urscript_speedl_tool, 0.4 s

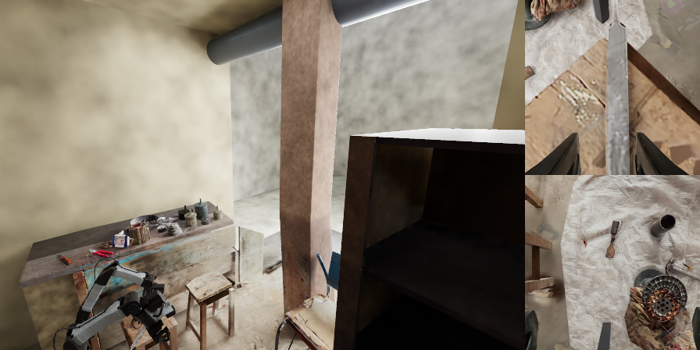R -466 965 959, 33 89 31, 67 1 -75, 98. L -734 1208 1271, 1 79 -61, -100 4 3, 36. Camera 1274, 0 22 98, 100 0 0

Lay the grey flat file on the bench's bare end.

speedl(in_tool([0.000, 0.000, 0.000, 0.00, 0.00, 0.00]), a=5) # right
rq_move(0) # right
speedl(in_tool([-0.001, 0.000, 0.001, 0.00, 0.00, 0.00]), a=5) # left
rq_move(164) # left
